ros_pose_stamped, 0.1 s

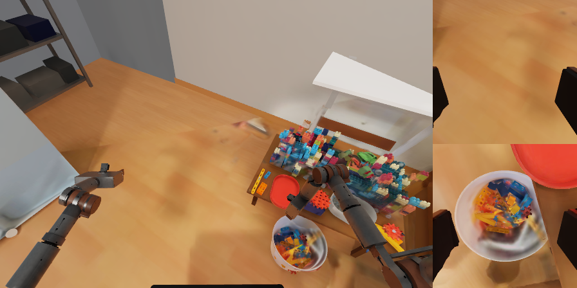R 529 -343 380, 0 0 -100, 66 -75 -1, 72. L 661 458 488, 74 2 -67, 1 -100 -1, 72. Base. Camera 155 -1 1254, 66 0 -75, 0 -100 0
right_pose: {position: {x: 0.5293, y: -0.3430, z: 0.3804}, orientation: {x: -0.935, y: -0.353, z: 0.000, w: 0.003}}
right_gripper: {position: 0.0720}
left_pose: {position: {x: 0.6611, y: 0.4580, z: 0.4879}, orientation: {x: -0.913, y: -0.003, z: -0.407, w: 0.007}}
left_gripper: {position: 0.0720}
base: {forward: 0.0000, left: 0.0000, turn_left: 0.000}

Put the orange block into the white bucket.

right_pose: {position: {x: 0.5293, y: -0.3428, z: 0.3803}, orientation: {x: -0.935, y: -0.353, z: 0.000, w: 0.003}}
left_pose: {position: {x: 0.6611, y: 0.4581, z: 0.4879}, orientation: {x: -0.913, y: -0.003, z: -0.407, w: 0.007}}
base: {forward: 0.0098, left: -0.0026, turn_left: 0.019}
